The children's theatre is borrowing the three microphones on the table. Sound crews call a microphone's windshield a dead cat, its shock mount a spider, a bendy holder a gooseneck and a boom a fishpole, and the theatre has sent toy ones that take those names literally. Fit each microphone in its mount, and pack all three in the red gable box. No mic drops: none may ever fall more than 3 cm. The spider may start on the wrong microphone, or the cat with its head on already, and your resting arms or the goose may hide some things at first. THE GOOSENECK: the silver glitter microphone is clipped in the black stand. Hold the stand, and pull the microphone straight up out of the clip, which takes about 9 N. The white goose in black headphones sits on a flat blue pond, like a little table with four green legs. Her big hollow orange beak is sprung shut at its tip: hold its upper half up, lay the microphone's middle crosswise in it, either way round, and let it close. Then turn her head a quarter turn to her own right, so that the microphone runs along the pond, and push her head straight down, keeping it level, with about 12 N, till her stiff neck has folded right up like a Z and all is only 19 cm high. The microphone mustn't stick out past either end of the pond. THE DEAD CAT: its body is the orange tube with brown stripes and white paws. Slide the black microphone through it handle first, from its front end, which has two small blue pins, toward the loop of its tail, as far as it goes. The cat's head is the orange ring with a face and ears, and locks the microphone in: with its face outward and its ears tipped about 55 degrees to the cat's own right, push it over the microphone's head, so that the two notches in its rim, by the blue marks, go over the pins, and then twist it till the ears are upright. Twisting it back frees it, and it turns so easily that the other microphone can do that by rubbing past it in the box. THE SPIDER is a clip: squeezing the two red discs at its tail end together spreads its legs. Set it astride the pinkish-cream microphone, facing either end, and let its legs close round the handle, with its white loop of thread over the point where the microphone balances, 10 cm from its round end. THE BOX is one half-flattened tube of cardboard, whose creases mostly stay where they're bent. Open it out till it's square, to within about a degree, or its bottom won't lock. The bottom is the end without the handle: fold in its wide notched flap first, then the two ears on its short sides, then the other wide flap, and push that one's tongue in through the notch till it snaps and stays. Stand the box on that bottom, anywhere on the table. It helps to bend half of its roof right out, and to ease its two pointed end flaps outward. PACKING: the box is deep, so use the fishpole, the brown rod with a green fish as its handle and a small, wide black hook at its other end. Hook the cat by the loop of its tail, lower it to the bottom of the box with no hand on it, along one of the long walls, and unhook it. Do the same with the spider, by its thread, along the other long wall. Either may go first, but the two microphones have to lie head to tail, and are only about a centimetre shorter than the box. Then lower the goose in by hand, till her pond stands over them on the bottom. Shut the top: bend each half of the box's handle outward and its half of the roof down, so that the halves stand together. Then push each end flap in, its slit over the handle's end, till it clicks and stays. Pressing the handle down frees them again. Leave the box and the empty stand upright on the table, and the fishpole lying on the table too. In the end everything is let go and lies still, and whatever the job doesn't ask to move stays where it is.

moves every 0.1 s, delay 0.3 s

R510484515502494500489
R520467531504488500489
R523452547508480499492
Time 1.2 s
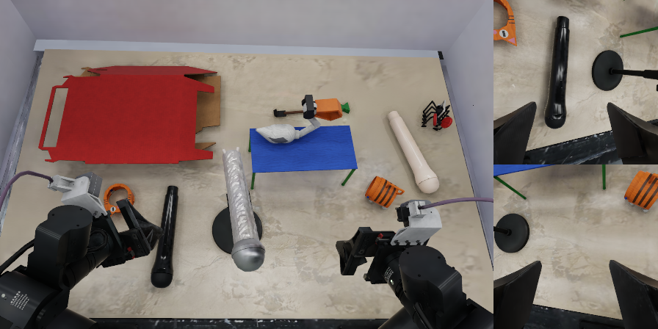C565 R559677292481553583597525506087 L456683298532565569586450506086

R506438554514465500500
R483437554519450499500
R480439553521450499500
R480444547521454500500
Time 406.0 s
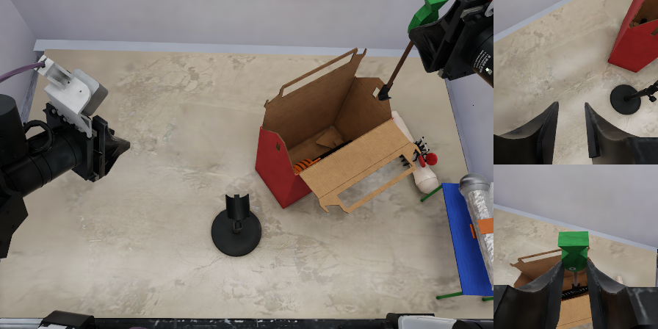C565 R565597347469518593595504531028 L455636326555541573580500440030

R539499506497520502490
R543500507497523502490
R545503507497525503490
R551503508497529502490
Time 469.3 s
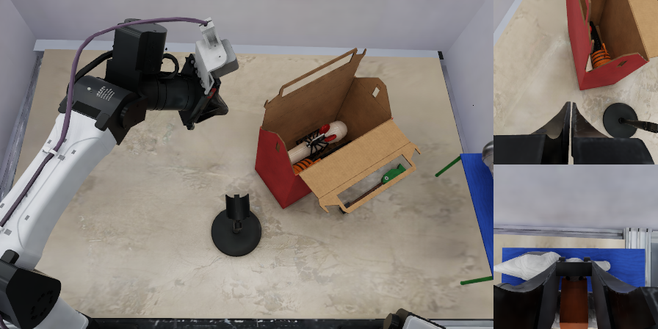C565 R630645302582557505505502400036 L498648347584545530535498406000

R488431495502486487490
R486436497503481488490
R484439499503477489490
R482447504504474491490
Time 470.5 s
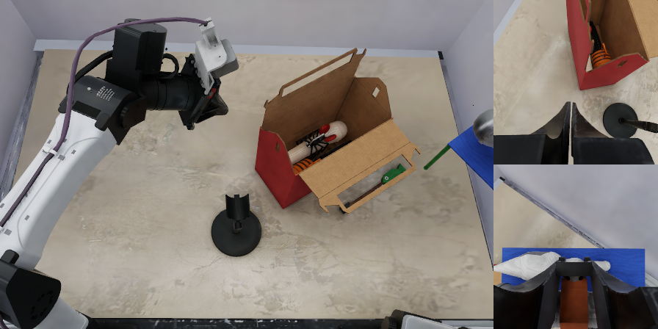C565 R614611308570550551560498420036 L498648347584545530535498406000

R461458525517466494490
R460460529517466494490
R459462531517466494490
R461462531517468495490
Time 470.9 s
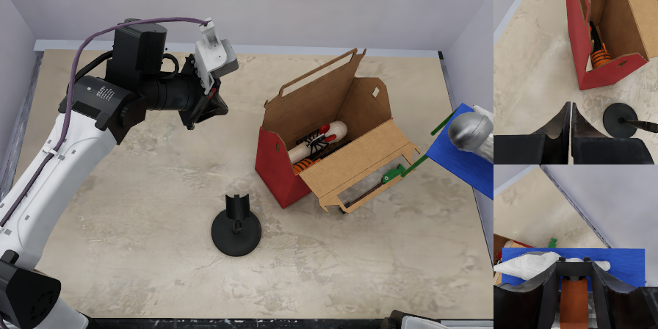C565 R605609311551551569580500440036 L498648347584545530535498406000

R465463530517471495490
R470464528517474496490
R477463523518481496490
R479461519519483496490
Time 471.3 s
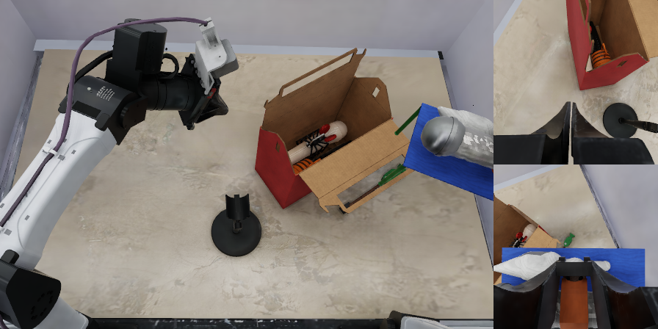C565 R594609317529552580594502465036 L498648347584545530535498406000

R481459516520485496490
R482460516520486496490
R483461516519487496490
R483462515519487496490
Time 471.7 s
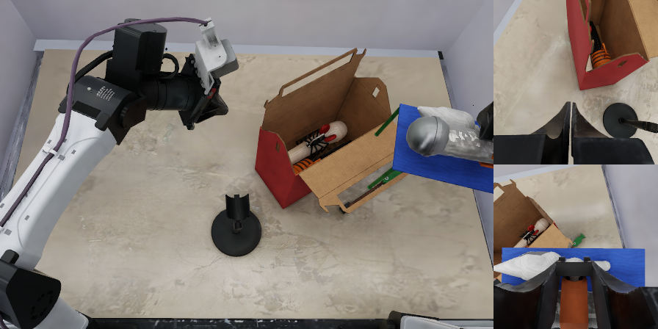C565 R589610321517553583598502479036 L498648347584545530535498406000

R484463515518487497490
R484463515518487497490
R486464515518489497490
R489463513518491497490
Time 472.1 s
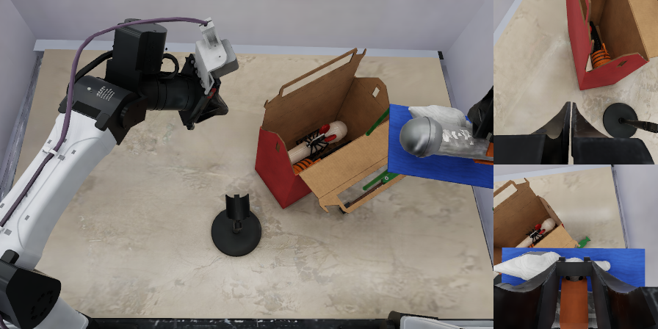C565 R586609322510551585599502487036 L498648347584545530535498406000

R491461511519493497490
R493461510519494497490
R493461510519494498490
R493461510519494498490
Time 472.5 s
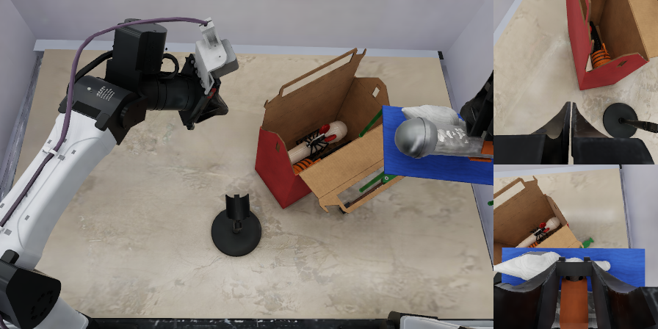C565 R584609323505552585600503493036 L498648347584545530535498406000

R493462510519495498490
R494462510519495497490
R495462510519495497490
R495463509518495497490
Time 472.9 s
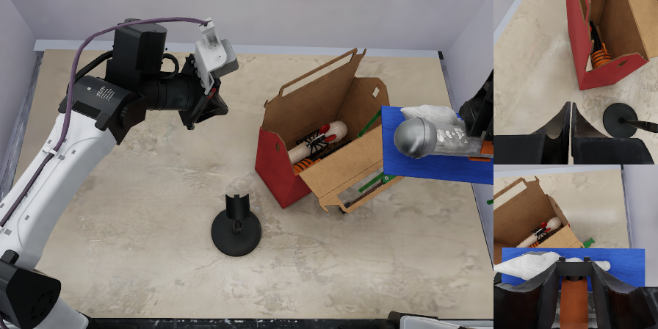C565 R584609323504552586600503494036 L498648347584545530535498406000

R495463509518495497490
R495463509518496498490
R495463509518496498490
R495463509518496498490
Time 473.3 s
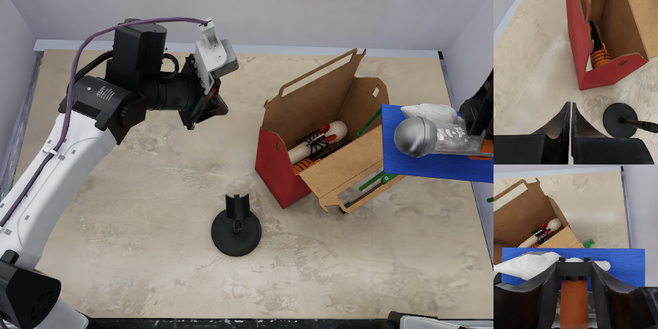C565 R584609324504551586600503494036 L498648347584545530535498406000

R494463509518496498490
R494463509518496498490
R495464508517496498490
R495465507517496498490
R496466507516496498490
R496466507516496498490
R496466507516496498490
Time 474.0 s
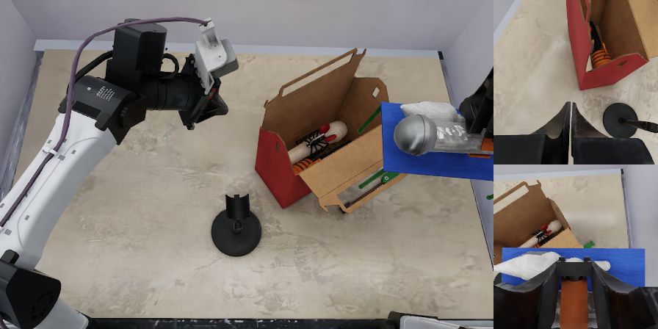C565 R583608324503550587600503495036 L498649347584545530535498406000

R496466507516497498490
R497466507516497498490
R497466507516497497490
R497467507516497498490
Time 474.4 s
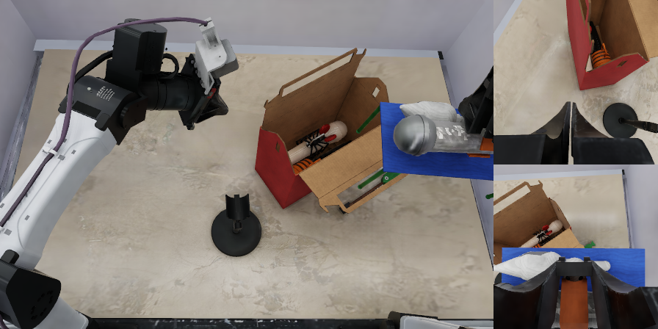C565 R583608324503550587600503495036 L498649347584545530535498406000

R497467507516497498490
R485468512516489498490
R472470517516481498490
R460468521518473497490
R453467525518468498490
R450468527518467498490
R449469528518467499490
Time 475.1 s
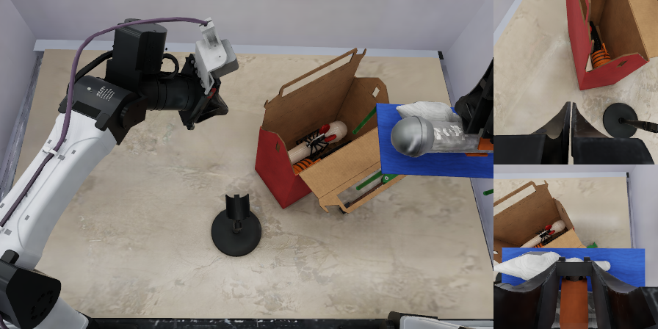C565 R580608325497549587600503502036 L498649347584545530535498406000

R446467526520467500490
R444464523521467501490
R449462522522472502490
R454461523521476502490
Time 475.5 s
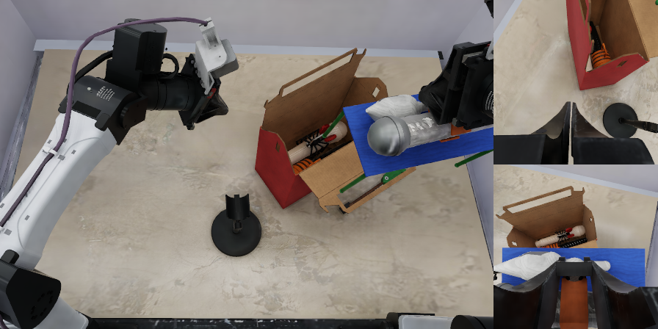C565 R568609331473548583596504529036 L498649347584545530535498406000

R465464525520485503490
R475465526518493503490
R484466519517496503490
R487466517517498503490
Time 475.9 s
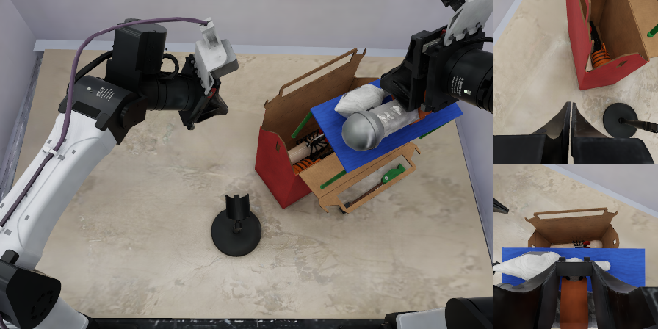C565 R555609338454545576587505550036 L498649347584545530535498406000

R489466517517499504490
R488465517517499504490
R488467516516499504490
R490471516514499504490
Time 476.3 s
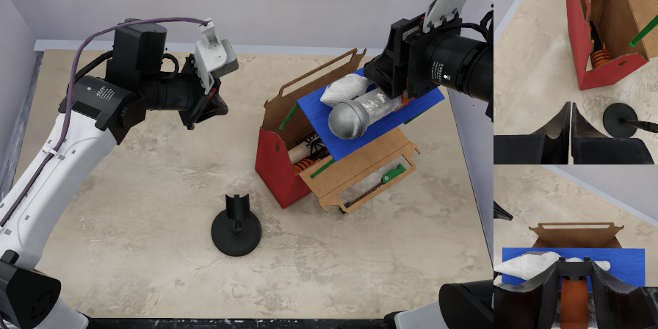C565 R551610343450543575584504553036 L498649347584545530535498406000

R491472515513499504490
R491470513514499504490
R490470512514498503490
R491468511515498503490
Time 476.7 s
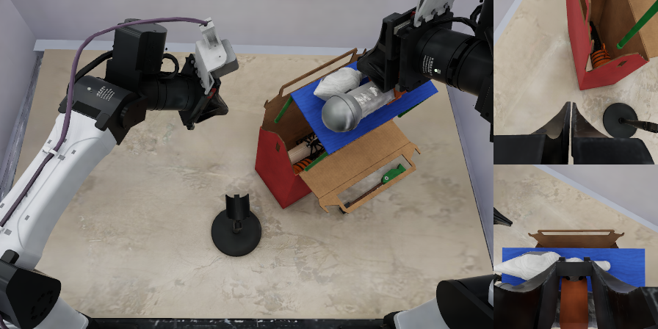C565 R549610346450543576584503554036 L498649347584545530535498406000

R492466509515498503490
R494465507515499504490
R494463506516499504490
R494464504515499504490
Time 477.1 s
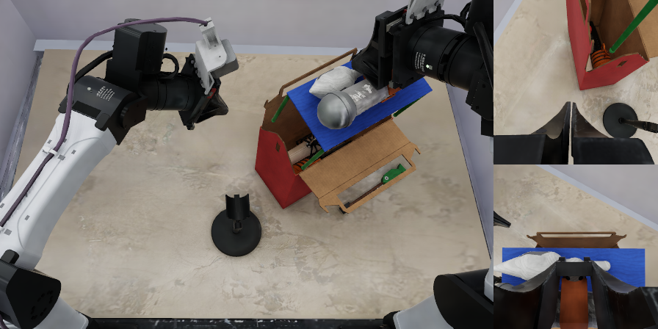C565 R547612348450544575584504554036 L498649347584545530535498406000

R494464504515499504490
R494464504515499504490
R495464504515499504490
R495464504515499504490
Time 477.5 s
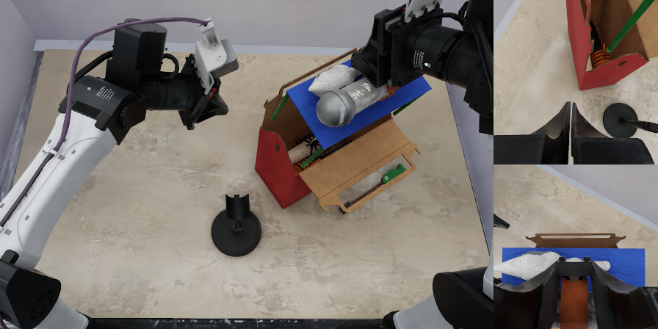C565 R547612348450544575584504554036 L498649347584545530535498406000

R495464504515498504490
R495464504515499504490
R495464504515498504490
R495464504515498504490
R495464504515498504490
R495464504515498504490
R495464504515498504490
R495466504515498503490
R495471503513499503490
R496478502510499502490
R496482500508499502490
R497483499507499502490
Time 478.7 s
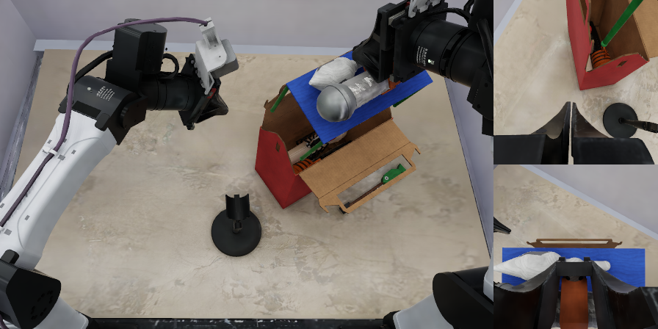C565 R547608349450539577584502554036 L498649347584545530535498406000

R497484498507499502490
R497484498506499502490
R497484498506499502490
R497484498506499502490
R497485498506499501490
R497486498506499501490
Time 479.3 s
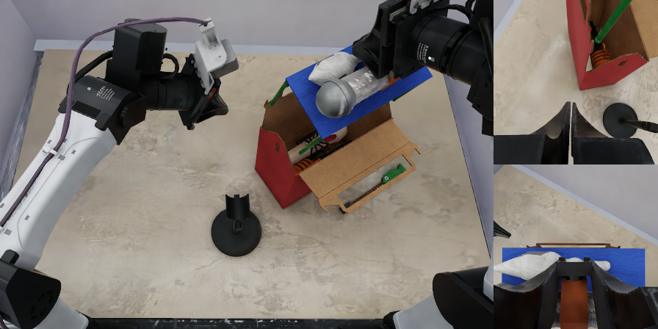C565 R547607350449537578584501554036 L498649347584545530535498406000

R497486498506499501490
R497487499506499501490
R497487499506499501490
R498495498504500499490
R499502496502500496490
R498509499500501495490
R499512502500501494490
R500512503500501495490
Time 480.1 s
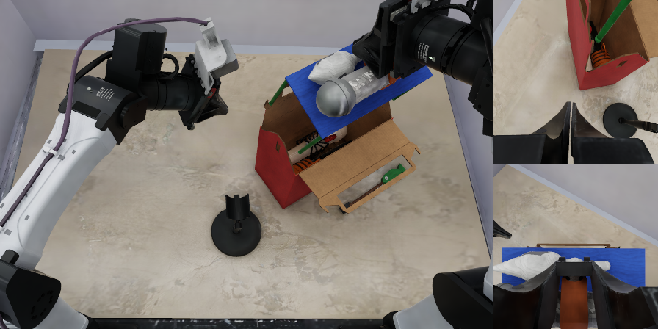C565 R546607350449537578584501554036 L498649347584545530535498406000

R501511504500501495490
R501508504500501495490
R500506504501500495490
R499508505500500496490
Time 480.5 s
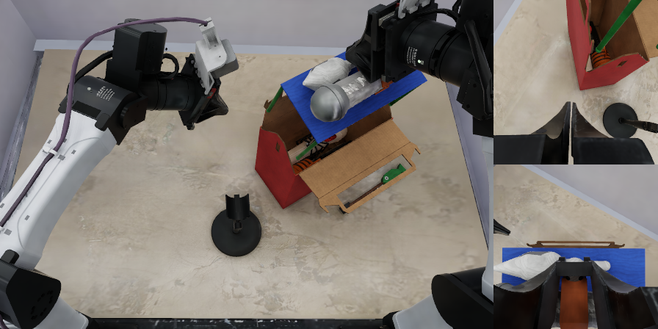C565 R545611350450541577584501554036 L498649347584545530535498406000

R500508505500500496490
R499509508500500496490
R499510510500501496490
R499510509500500496490
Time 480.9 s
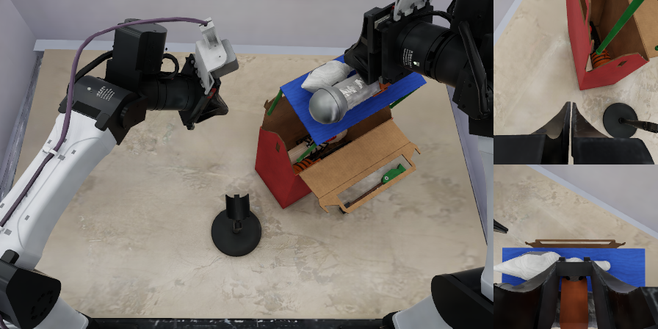C565 R545612350451542576584500554036 L498649347584545530535498406000

R499508508500500497490
R500505506
R501504505501500497490
R501504505501500497490
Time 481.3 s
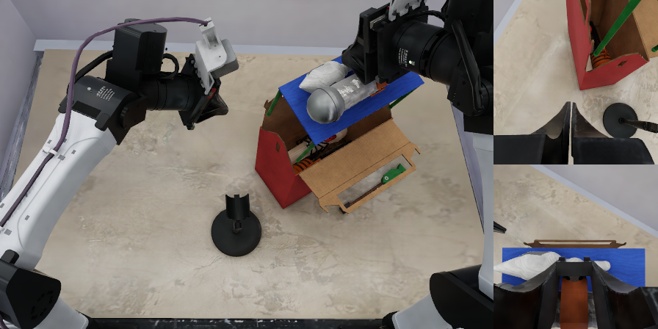C565 R544613351451543576584500554036 L498649347584545530535498406000

R501503504501500497490
R501503504502500497490
R501503504502500497490
R501503504502500497490
R501503504502500497490
R501503504502500497490
R501502504
R500498503
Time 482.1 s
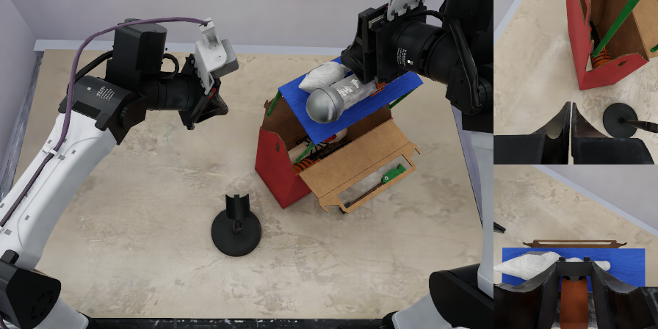C565 R544614351452544576584500554036 L498649347584545530535498406000

R500495502
R500494501
R500495500
R500496500
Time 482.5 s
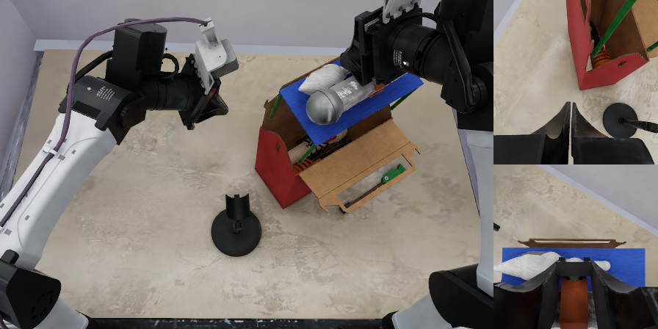C565 R545616352453546576584498554036 L498649347584545530535498406000

R500496500
R500496500
R500496499
R500496499
R500496499
R500496499
R500496499
R500496499
R498496498
R496496497
R496496497
R497496497
R500497498
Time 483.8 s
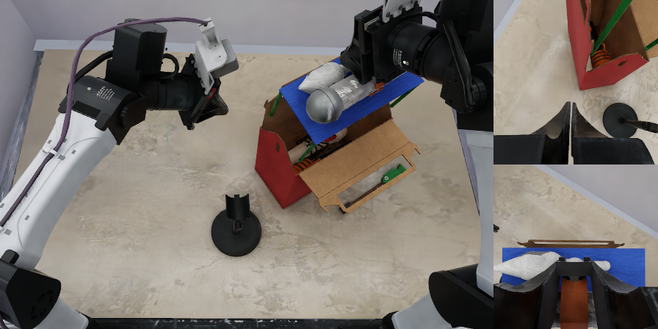C565 R545615352453545576584497554036 L498649347584545530535498406000

R500497498
R500497498
R500496497
R500495497
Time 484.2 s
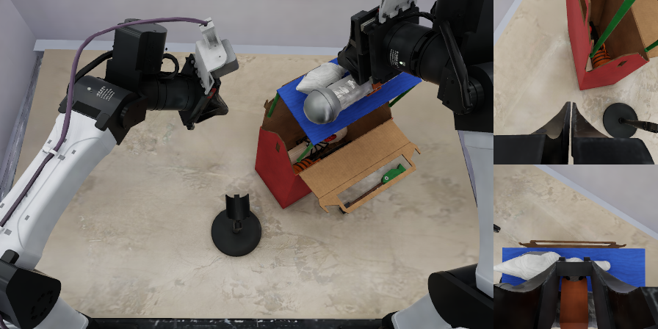C565 R544615352453545576584497554036 L498649347584545530535498406000

R500496497
R500496497
R500496497
R500495497
R500495497
R500495497
R500495497
R500495497
R500495497
R500495497
R500496497
R500497498
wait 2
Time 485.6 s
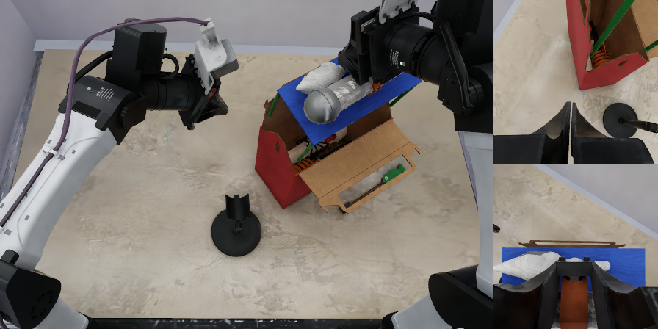C565 R544615352453544576584496554036 L498649347584545530535498406000

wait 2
R499501501
R499501501
R499507503497500500490
R498513505495500499490
R497519506494500498490
R497524508492500497490
R496530510490500496490
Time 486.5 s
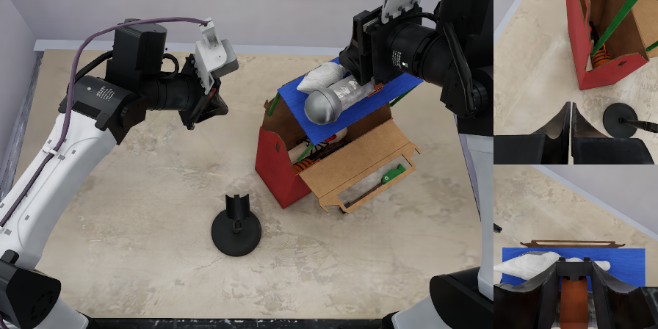C565 R544614351453544577584496554036 L498649347584545530535498406000

R497535512488501496490
R498537511488501495490
R498534509489501495490
R498531506491501495490
R498532506491500495490
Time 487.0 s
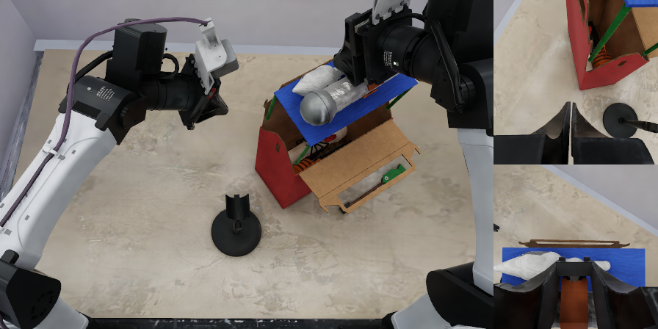C565 R542619353453548574584498554036 L498649347584545530535498406000

R498535507491500495490
R499535508491500495490
R499534509491500496490
R499527508493500496490
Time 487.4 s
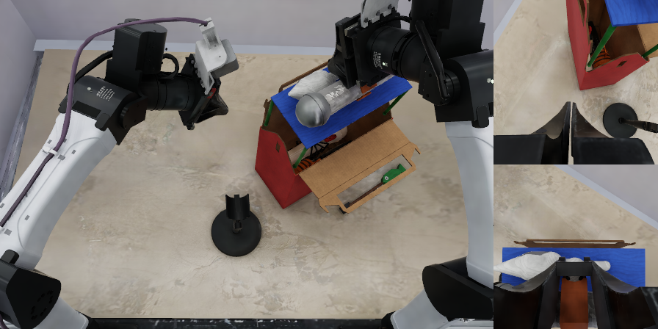C565 R541623354455552573584498554036 L498649347584545530535498406000

R499525508494500496490
R499526508494500496490
R498528508494500496490
R498529509493500496490
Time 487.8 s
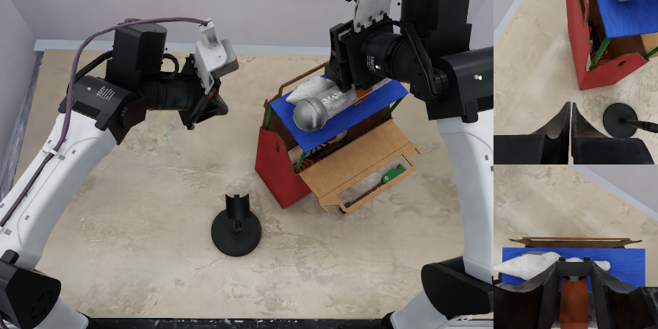C565 R541627355456555571584499554036 L498649347584545530535498406000

R499526508494500496490
R500521507495500497490
R500519506495500497490
R500518505495500497490
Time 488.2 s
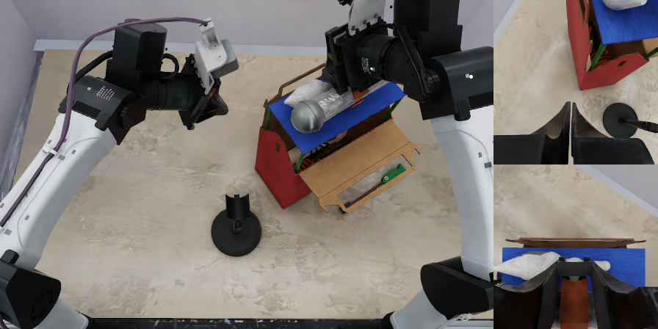C565 R541630355457557570584498554036 L498649347584545530535498406000

R501518505495500497490
R501518505495500497490
R500518505495500498490
R500518505495500498490
R500518505495500497490
R500518505495499497490
R500518505495500497490
R500518505495499498490
R500517505495499498490
R500517504495499498490
R500517504495499498490
R500517504495499498490
R500517504495499498490
R500517504495499498490
R501516504495499498490
R501513502496500498490
R502507499
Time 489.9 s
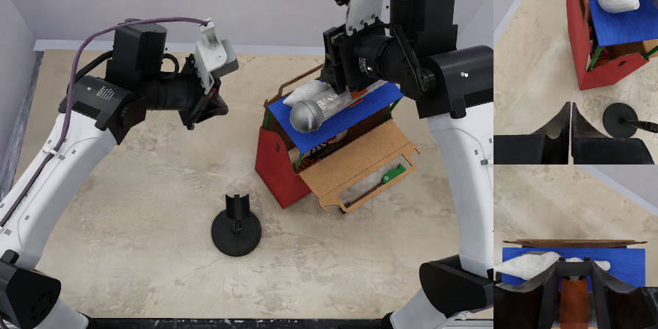C565 R540631356457558569584498554036 L498649347584545530535498406000

R502502497
R502501496
R502501496
R502501496
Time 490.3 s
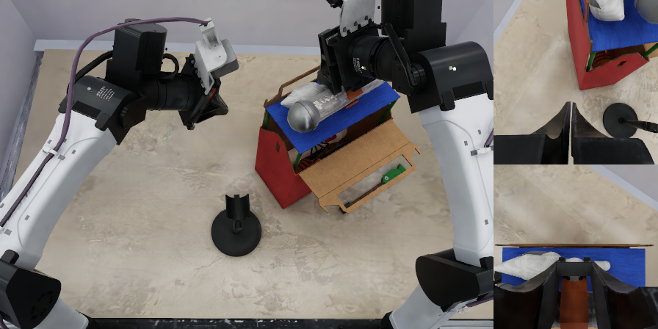C565 R540634358458560568584499554036 L498649347584545530535498406000

R502501496
R504510495500499499490
R506519494
R507526494
R506518495504499500490
R504508496506499501490
R504505496507499501490
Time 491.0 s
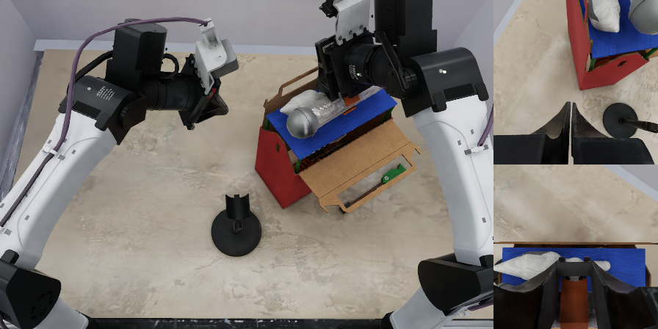C565 R540642357459564565584500554036 L498649347584545530535498406000

R504503497506499501490
R503504498505499501490
R503503498505499501490
R503503498505499502490
